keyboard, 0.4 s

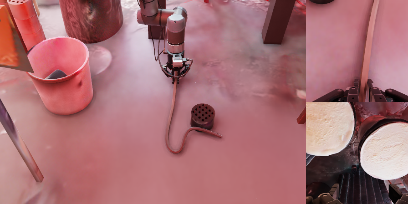R 709 46 1810, 5 89 46, -99 0 11, 88. L 81 1176 1119, 1 99 -16, -100 1 -3, 17. Camera 1205, -2 76 64, 100 2 0

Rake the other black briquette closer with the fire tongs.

L> d1 w7 x17
